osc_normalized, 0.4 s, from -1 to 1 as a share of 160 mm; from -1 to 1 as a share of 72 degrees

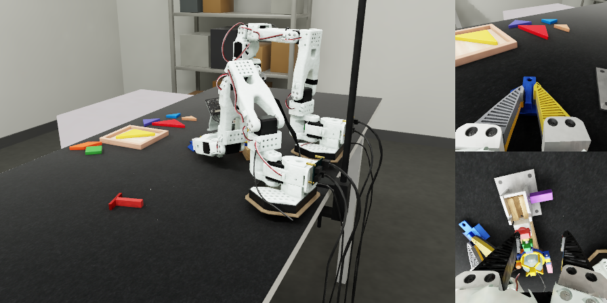R 172 -174 109, 2 0 -100, -90 -44 -2, 36. L 239 -72 18, 79 -57 -24, -59 -81 0, 6. Camera -224 738 340, 42 -84 -35, -89 -45 0

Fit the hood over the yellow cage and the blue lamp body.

[0.000, 0.000, 0.000, 0.000, 0.000, 0.000, 0.36, -0.019, 0.005, 0.025, -0.016, 0.009, 0.002, 1.00]
